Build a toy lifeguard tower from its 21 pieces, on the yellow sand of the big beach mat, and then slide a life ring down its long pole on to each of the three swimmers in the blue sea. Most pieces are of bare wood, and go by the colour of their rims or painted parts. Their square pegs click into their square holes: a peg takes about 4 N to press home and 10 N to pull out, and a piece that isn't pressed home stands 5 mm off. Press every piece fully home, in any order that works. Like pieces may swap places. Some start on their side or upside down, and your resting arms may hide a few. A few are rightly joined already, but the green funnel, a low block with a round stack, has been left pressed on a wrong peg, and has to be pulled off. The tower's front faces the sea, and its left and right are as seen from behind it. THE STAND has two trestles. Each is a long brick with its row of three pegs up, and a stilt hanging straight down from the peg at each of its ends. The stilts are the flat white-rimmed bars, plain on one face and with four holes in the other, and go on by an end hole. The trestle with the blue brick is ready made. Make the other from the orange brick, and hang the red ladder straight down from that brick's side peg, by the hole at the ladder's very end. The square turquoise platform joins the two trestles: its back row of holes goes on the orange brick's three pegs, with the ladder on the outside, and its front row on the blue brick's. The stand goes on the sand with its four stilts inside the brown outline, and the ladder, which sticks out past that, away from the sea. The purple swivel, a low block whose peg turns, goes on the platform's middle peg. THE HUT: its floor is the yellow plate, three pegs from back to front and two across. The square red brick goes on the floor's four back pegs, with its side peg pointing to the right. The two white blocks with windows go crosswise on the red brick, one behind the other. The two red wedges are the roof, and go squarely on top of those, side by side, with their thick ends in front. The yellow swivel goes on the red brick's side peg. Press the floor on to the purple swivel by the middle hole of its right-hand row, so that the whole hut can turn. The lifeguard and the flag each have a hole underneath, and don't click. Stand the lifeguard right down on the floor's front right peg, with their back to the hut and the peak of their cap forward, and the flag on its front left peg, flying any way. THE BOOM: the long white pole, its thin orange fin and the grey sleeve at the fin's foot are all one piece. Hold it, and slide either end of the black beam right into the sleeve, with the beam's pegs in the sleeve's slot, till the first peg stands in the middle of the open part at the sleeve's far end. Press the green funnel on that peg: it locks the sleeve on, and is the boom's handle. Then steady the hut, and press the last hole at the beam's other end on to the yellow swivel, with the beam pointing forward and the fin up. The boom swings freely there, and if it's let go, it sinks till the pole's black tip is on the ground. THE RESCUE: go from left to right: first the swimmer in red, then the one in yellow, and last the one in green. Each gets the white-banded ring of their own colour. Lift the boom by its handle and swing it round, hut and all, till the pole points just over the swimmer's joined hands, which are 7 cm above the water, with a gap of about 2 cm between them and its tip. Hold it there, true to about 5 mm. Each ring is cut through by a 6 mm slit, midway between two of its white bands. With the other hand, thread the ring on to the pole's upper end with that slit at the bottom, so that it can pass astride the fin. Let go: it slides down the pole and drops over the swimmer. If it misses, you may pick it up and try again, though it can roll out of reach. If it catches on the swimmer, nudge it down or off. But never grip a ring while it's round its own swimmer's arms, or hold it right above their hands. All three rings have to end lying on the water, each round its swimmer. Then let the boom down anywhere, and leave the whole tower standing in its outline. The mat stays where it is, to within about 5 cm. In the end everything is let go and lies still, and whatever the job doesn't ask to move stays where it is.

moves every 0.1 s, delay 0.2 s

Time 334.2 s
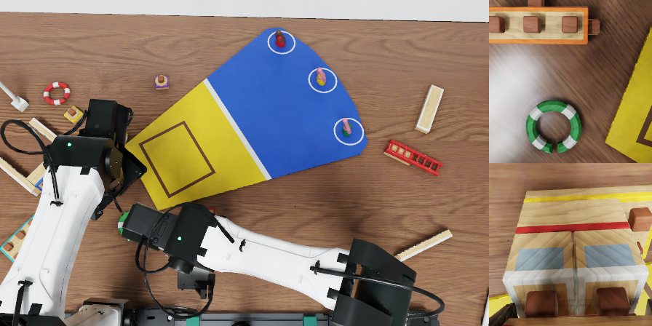C569 R481703295499596528400499500063 L440694312480597513565503576080

R500498499
R500498500
R500498500
R500498500
R500499499502500500490
R500501498503500499490
R501501498503500499490
R500501500503500499490
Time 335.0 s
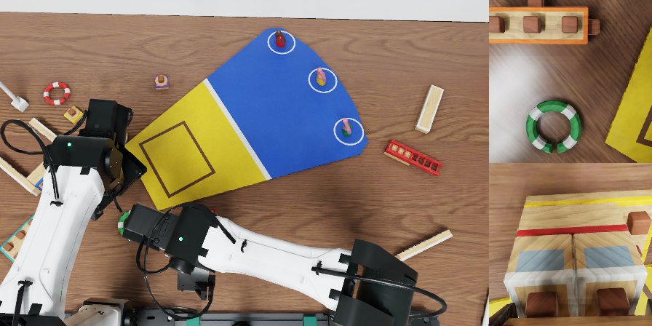C569 R481703294498596527400498500063 L440694312480597513565503576080

hold
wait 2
R499502502502500500490
R499502503501501501490
R499502503
R499502502
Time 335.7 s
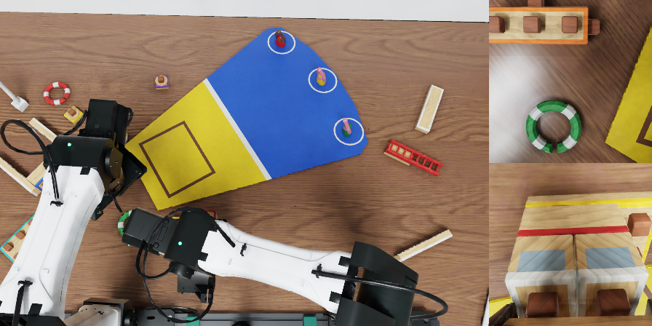C569 R481703293499596529400499500063 L440694312480597513565503576080

R499502502
R499502502
R499502502
R499502502
R499502502
R499502502
R498502501
R498503501500501500490
R498503501
R498503501
R497503501
R498503501
R498503501
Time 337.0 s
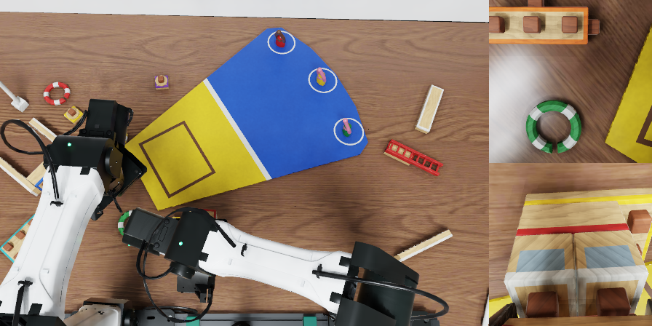C569 R481703294498595530400498501063 L440694312480597513565503576080

R498503500
R498503501
R498503501
R498503501
R498503500
R498503500
R498503500
R498503500
R498503500
R498503500
R498503500
R499503500
R499503498498500499490
R500503497
